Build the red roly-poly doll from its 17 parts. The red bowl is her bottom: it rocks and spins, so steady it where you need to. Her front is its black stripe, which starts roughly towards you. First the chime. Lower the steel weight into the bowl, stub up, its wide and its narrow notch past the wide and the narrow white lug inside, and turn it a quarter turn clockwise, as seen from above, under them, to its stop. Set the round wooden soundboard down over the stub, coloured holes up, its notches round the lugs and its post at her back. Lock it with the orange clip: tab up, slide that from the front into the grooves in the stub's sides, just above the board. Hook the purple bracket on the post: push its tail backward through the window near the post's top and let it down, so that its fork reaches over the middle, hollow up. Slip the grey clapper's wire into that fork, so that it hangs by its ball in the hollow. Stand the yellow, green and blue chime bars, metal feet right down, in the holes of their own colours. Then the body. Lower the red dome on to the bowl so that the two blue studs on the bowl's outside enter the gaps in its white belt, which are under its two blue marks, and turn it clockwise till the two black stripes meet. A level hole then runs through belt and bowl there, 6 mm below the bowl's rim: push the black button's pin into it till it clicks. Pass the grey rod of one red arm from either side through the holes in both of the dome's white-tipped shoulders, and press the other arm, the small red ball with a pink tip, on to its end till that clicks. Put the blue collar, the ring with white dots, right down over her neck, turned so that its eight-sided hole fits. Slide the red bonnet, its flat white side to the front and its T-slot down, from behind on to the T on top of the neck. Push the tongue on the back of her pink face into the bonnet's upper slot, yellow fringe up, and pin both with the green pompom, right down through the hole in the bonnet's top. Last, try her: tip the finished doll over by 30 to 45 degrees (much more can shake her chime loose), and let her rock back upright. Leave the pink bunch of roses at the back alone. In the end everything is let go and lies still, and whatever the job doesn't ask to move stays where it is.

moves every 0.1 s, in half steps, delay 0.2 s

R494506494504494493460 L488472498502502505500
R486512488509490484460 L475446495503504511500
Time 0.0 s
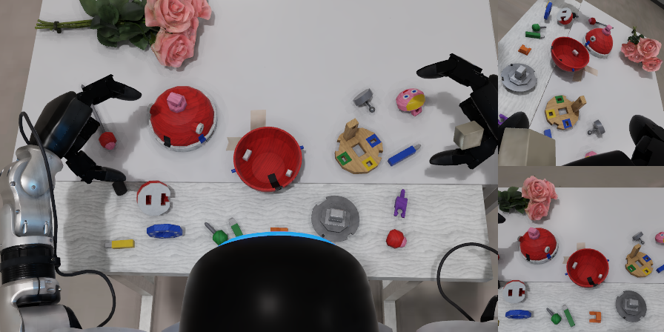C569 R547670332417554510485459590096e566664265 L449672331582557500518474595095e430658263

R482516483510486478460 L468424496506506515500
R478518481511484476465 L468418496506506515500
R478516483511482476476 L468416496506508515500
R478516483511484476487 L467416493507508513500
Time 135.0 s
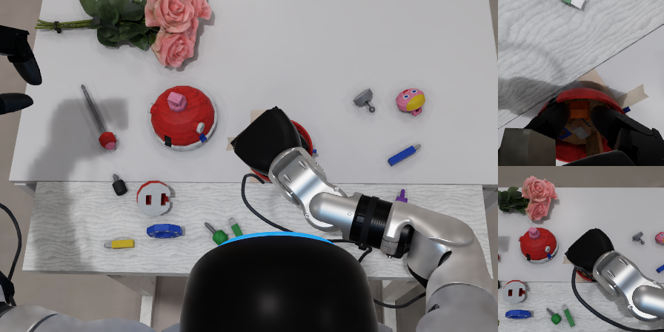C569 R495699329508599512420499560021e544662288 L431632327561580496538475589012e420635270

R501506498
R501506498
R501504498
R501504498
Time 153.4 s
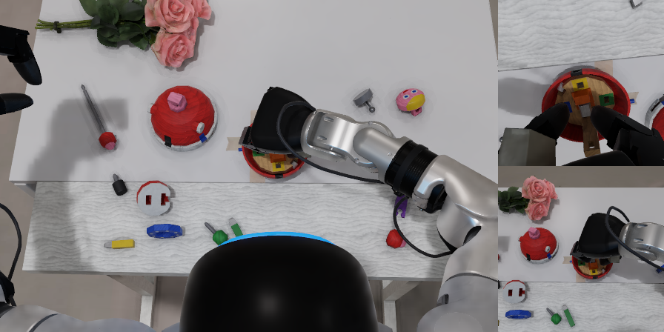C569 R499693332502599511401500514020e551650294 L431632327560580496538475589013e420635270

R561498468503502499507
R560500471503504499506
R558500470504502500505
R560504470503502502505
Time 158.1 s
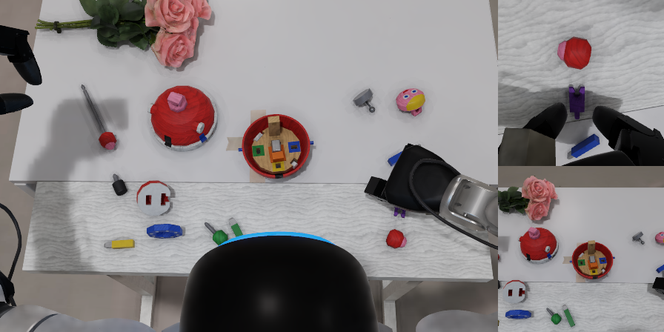C569 R544704315503599514403499525025e577644271 L431632327560580496538475589013e420635270

R504520500498500499505
R504518500500502500505
R505512496498500499505
R504506497499500497505
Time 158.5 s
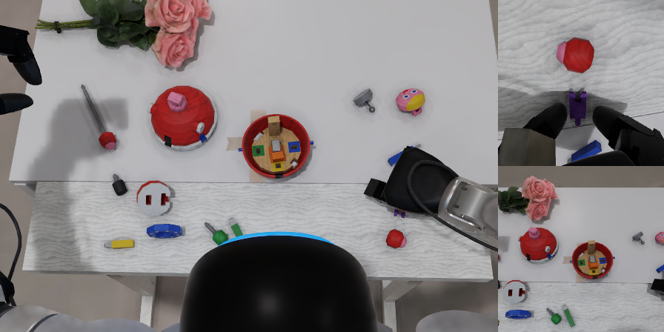C569 R544707315503599514403499525025e576646272 L431632327560580496538475589013e420635270

R502506497498500499505
R501504498500500500505
R503504499500500500505
R501502498500500500505
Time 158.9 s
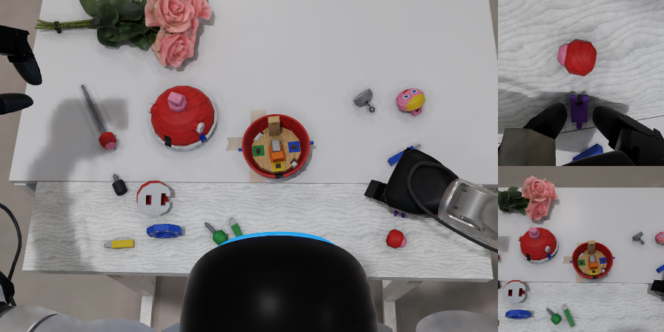C569 R544708315503599514403500525025e576647272 L431632327560580496538475589013e420635270

R501502498498500499505
R501502498498500499505
R501500498500500500505
R500500500500500500505
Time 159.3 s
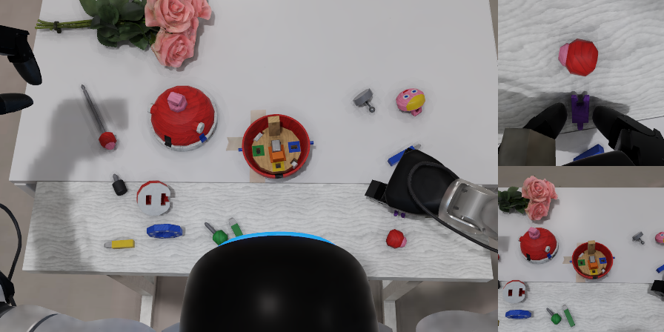C569 R545708315504599514403500525025e576647272 L431632327560580496538475589013e420635270

R500500500500500500505
R500500500500500500489
R500500500500500500489
R500500500500500500481
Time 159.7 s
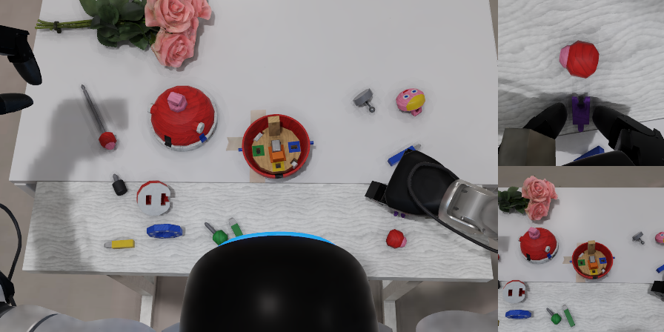C569 R545708314504599513403500525025e576647272 L431632327560580496538475589013e420635270

R500502500500500500485
R500502500500500500486
R500500500500500500489
R500500500500500500489
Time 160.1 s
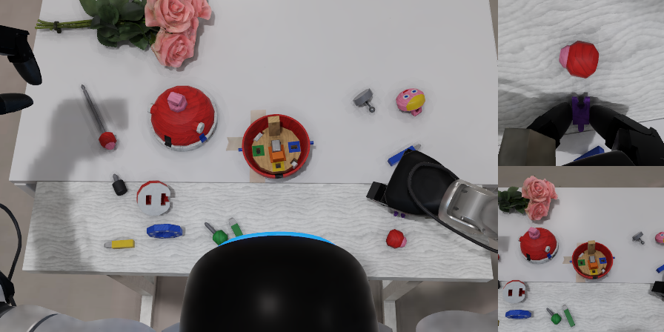C569 R545708314504599513403500525014e576647272 L431632327560580496538475589013e420635270

R500500500500500500489
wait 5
R494484503500494500490
R485466506500488500490
R461456513500484500490
R440456517500484500490
R438462520499488502490
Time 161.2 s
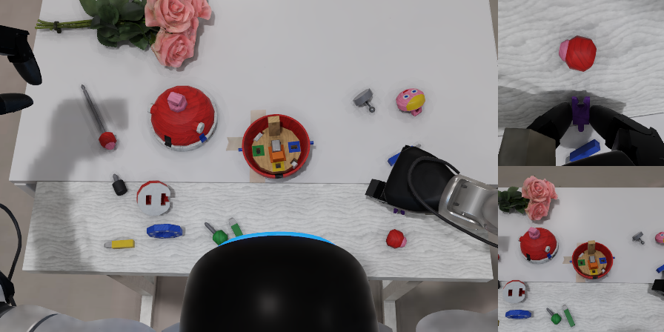C569 R543705315504599514402501521014e576645273 L431632327560580496538475589013e420635270

R434466523498490503490
R429470525498492503490
R424468526501492503490
R425468527501492503490
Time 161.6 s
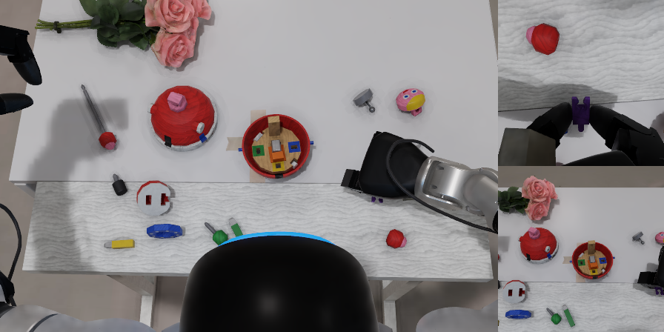C569 R533700319504599514401502513014e573645278 L431632327560580496538475589013e420635270

R423468531501492503490
R425472531501494503490
R429474533499494502490
R431476533499494502490
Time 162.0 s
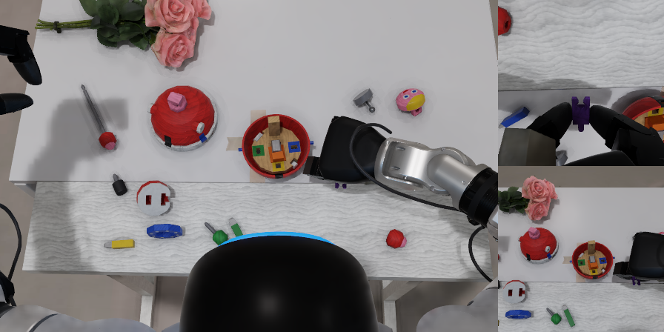C569 R519695323502599514400501507014e567647285 L431632327560580496538475589013e420635270

R438480529499494502490
R456486521
R466490520500494500490
R469490519500492500490
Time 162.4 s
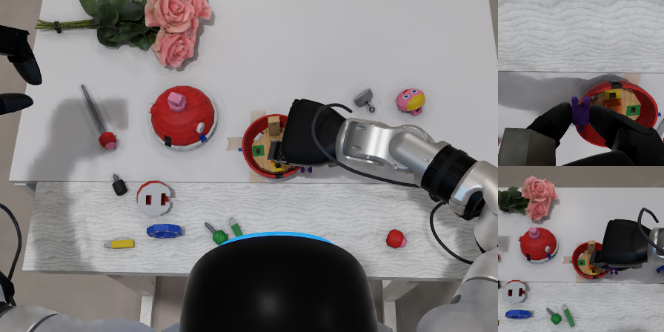C569 R508692328501599514400501502014e559647291 L431632327560580496538475589013e420635270

R470492520500490500490
R474494518499492502490
R481494514501494503490
R482492513
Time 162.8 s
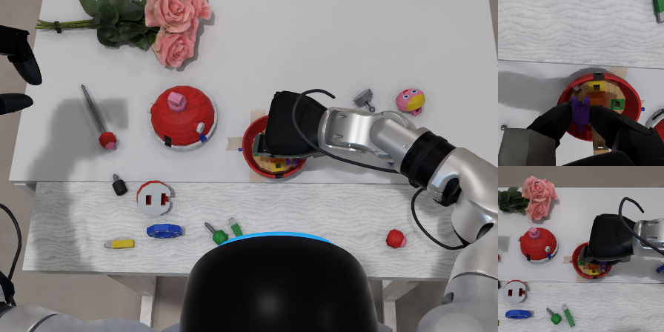C569 R503692331501599514400502498014e554647295 L431632327560580496538475589013e420635270

R483490514502494501490
R481490514502494501490
R482492513502494501490
R488494509
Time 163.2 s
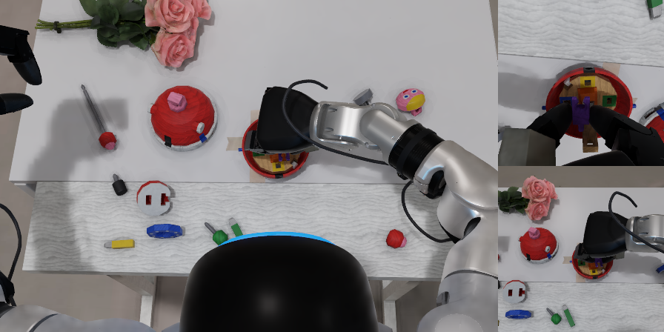C569 R500692333500599513400501495014e550646297 L431632327560580496538475589013e420635270

R492492507
R495492504
R494490503
R494490503
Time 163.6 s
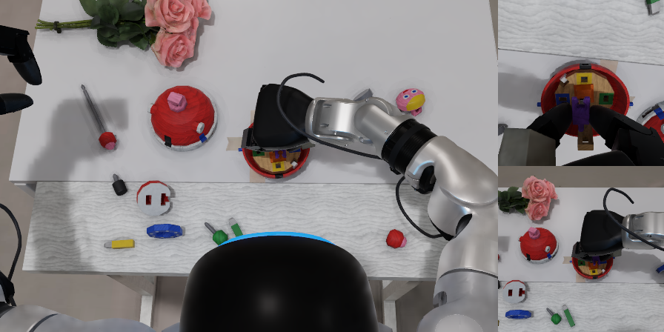C569 R499692334501599513400501494014e548646297 L431632327560580496538475589013e420635270

R493490505
R494492503
R496494503
hold
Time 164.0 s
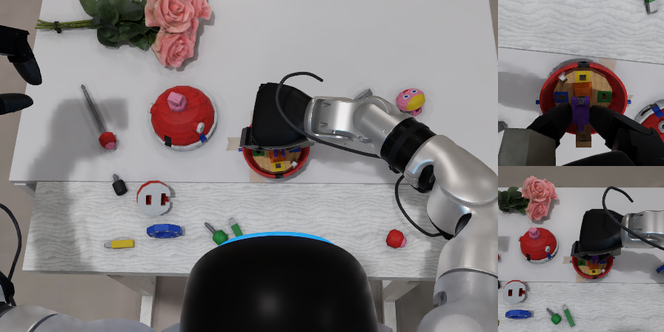C569 R498692334500599514400501493014e547646298 L431632327560580496538475589013e420635270

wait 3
R499500502500498500490
R498504503498496499490
R498504503
R502506501
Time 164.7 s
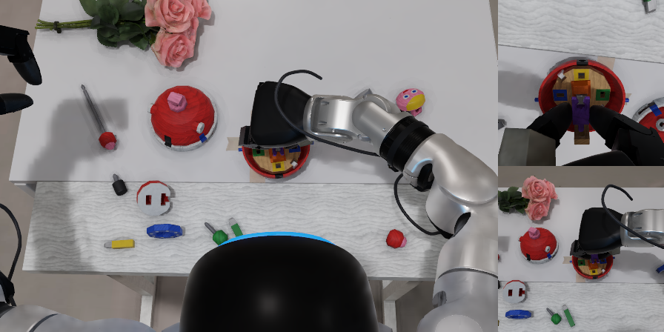C569 R498691334500599514400501492014e547645298 L431632327560580496538475589013e420635270

R504506497
R501504498
R501504498
R501504498
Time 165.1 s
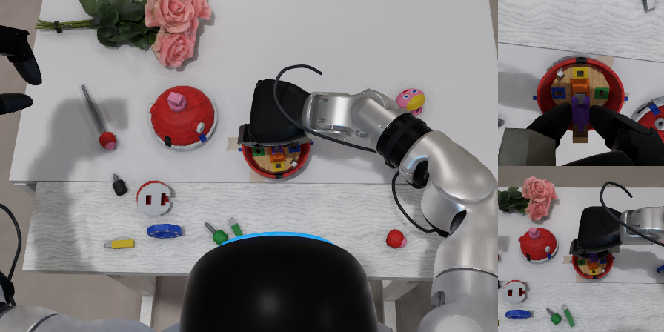C569 R498691335499599514400501492014e546645298 L431632327560580496538475589013e420635270

hold
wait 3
R499500502
R500502504497502501490
R499502506
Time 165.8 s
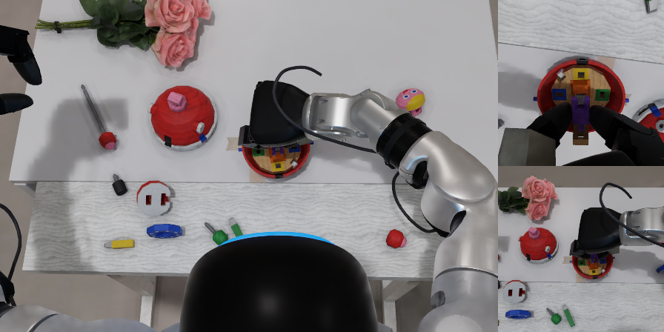C569 R498692335500599514400501491014e545645298 L431632327560580496538475589013e420635270

R500500509
R500498509
R501498510
R501500510
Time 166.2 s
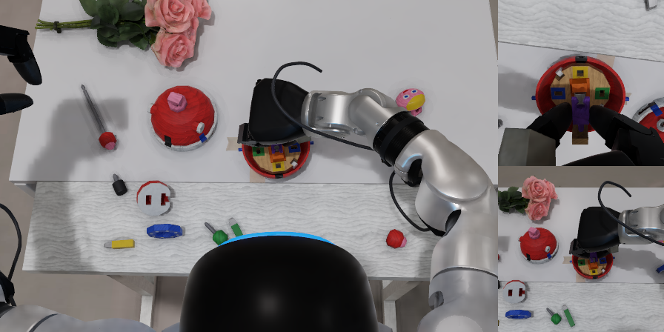C569 R498692336500599513400501492014e544645299 L431632327560580496538475589013e420635270

R501500510
R500500512
R502500513
R502500513
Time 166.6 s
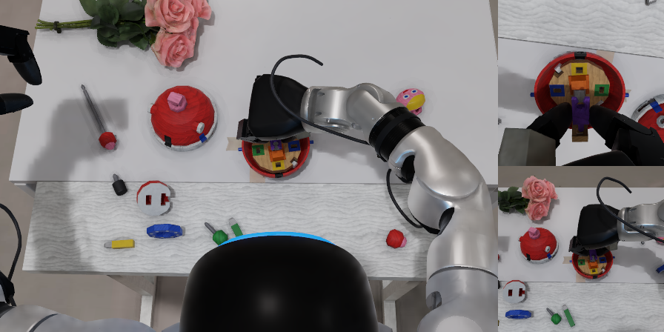C569 R497692337499599512400500492014e542644299 L431632327560580496538475589013e420635270

R505500512
R503500511
R503500511
R502500505
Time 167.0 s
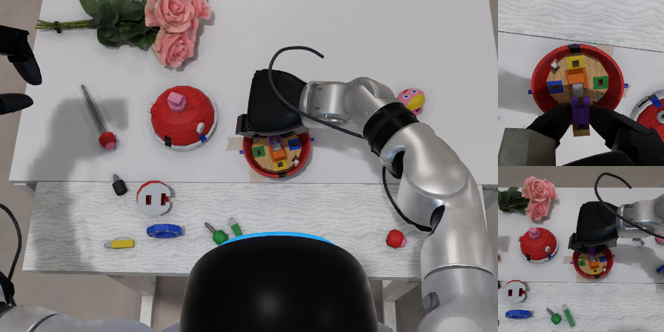C569 R497692339499599512400500492014e539644300 L431632327560580496538475589013e420635270

R504500505
R503500502
R503500504
hold
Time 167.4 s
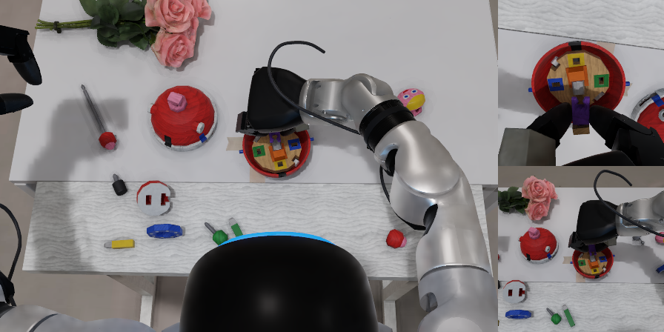C569 R497692340499599512400500492014e537643300 L431632327560580496538475589013e420635270

R503500502
hold
hold
hold
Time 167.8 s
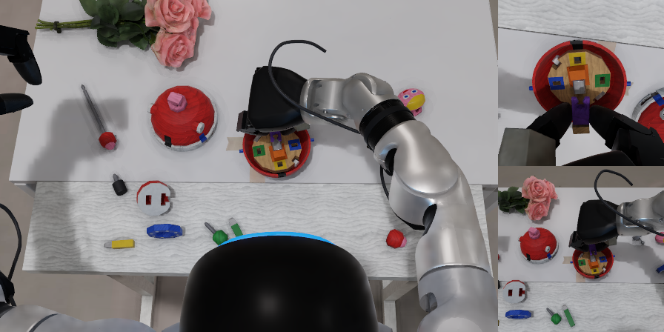C569 R497692340500599513400501492014e536643300 L431632327560580496538475589013e420635270

hold
R500502500
R500504500
R500506500
R500506500
R501504498
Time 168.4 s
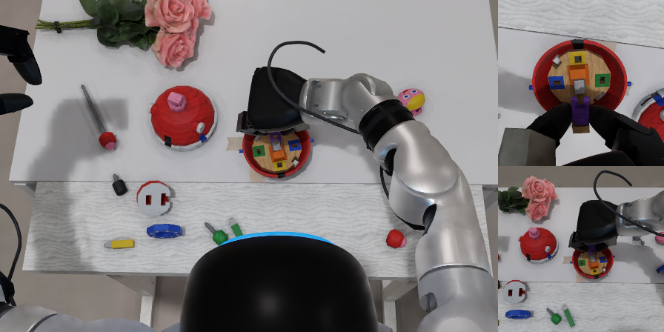C569 R497692340500599513400501492014e536643300 L431632327560580496538475589013e420635270

R501504498
R501504498
R501504498
hold
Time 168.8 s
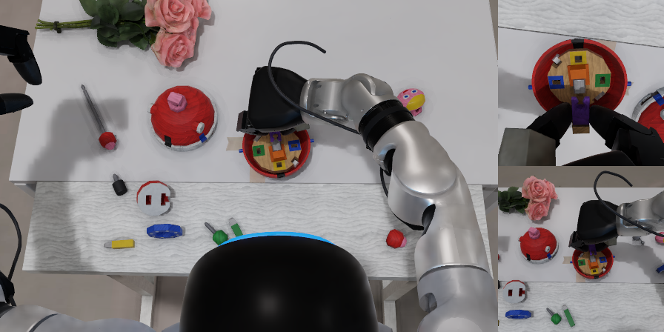C569 R497692340499599513400500492014e536643300 L431632327560580496538475589013e420635270

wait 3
R501500498500498500518
R500500500500498500518
R501494498500500500515
R501486498500500500510
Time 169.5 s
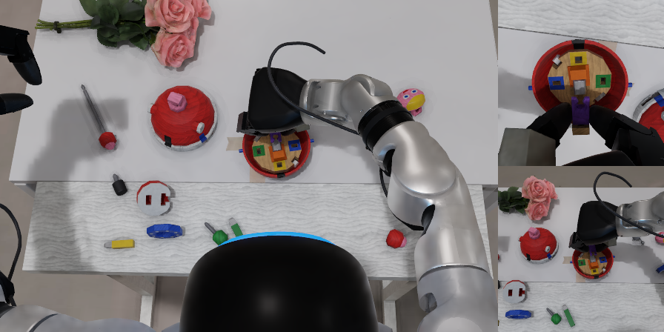C569 R497693340500599513400501491015e536643300 L431632327560580496538475589013e420635270

R498474499501500503508
R490468497500500504506
R492462498500500504506
R489458499500500504505
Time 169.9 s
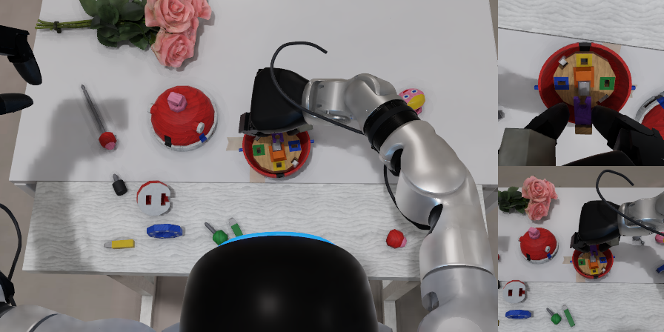C569 R499691339502599512400503491021e539643300 L431632327560580496538475589013e420635270

R491468500500500504505
R490480501502500505505
R492488502503500504505
R494488503501500503505
